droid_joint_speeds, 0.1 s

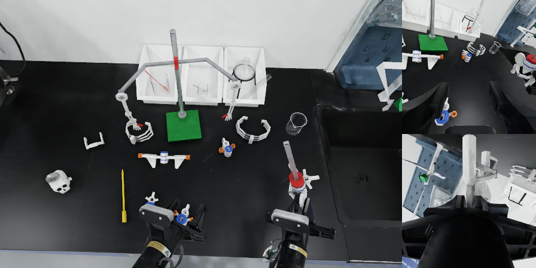R joints 33 89 -25 67 -63 -54, 346 -274 150, 90 -38 -20, 28 86 -42, 8. L joints -52 87 -43 -64 -24 26, 318 25 165, 81 -41 -41, -27 -90 35, 57. Camera 170 -13 839, 47 2 -88, 4 -100 0

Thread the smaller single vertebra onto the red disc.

[0.00, 0.00, 0.00, 0.00, 0.00, 0.00, 1.00, 0.01, -0.03, 0.16, -0.41, -0.13, 0.39, 0.43]
